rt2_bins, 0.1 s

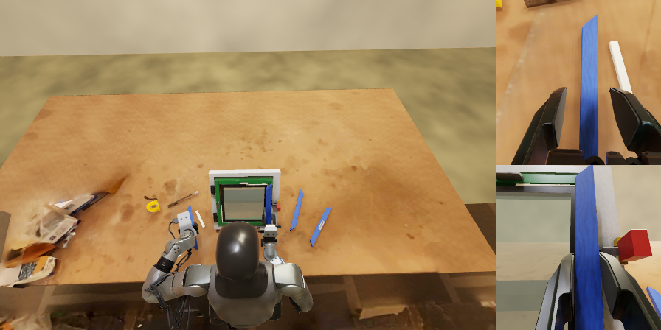R 272 -103 149, 95 1 30, 1 -100 0, 22. L 237 248 43, 61 18 -77, 30 -96 1, 43. Camera -81 -14 1034, 55 0 -84, 0 -100 0

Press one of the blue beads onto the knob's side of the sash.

0 130 127 124 127 131 127 255 128 128 128 128 128 128 118
